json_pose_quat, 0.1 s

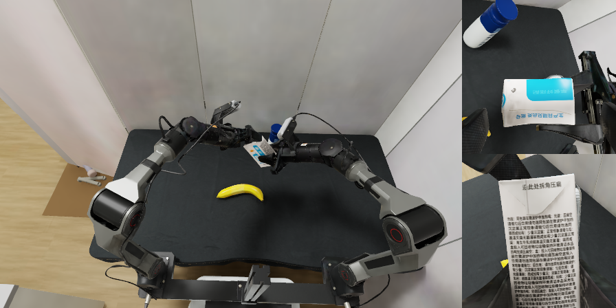R 333 -47 251, 34 76 -56, 89 -45 -7, 41. L 345 14 307, 30 -76 -58, -28 -65 71, 91. Camera -139 47 940, 56 2 -83, 3 -100 -1
{"right": {"position": [0.333, -0.047, 0.251], "rotation": [0.272, -0.761, -0.447, -0.384], "gripper": 0.041}, "left": {"position": [0.345, 0.014, 0.307], "rotation": [0.414, 0.885, -0.065, 0.201], "gripper": 0.091}}

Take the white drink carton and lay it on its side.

{"right": {"position": [0.326, -0.068, 0.239], "rotation": [0.253, -0.782, -0.439, -0.362], "gripper": 0.037}, "left": {"position": [0.328, 0.049, 0.330], "rotation": [0.409, 0.889, -0.071, 0.195], "gripper": 0.092}}
